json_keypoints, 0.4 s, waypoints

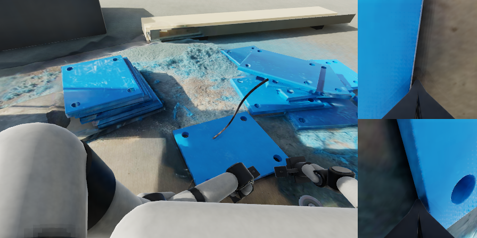R 466 -433 15, 46 8 -88, 87 13 47, 0. L 358 -164 20, 19 -19 -96, -86 -50 -7, 0. Base. Camera 61 60 739, 69 0 -72, 3 -100 3
{"right": {"points": [410.7, -442.2, 120.9, 457.6, -434.2, 10.3, 475.0, -431.6, 19.7]}, "left": {"points": [335.2, -141.3, 136.0, 348.9, -169.4, 19.7, 366.2, -159.4, 21.0]}, "base": [0.0, 0.0, 0.000]}

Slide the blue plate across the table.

{"right": {"points": [418.9, -435.6, 124.2, 466.8, -426.6, 14.1, 484.2, -424.1, 23.7]}, "left": {"points": [339.9, -139.6, 137.1, 353.9, -167.3, 20.7, 371.1, -157.3, 22.2]}, "base": [0.0, 0.0, -0.001]}
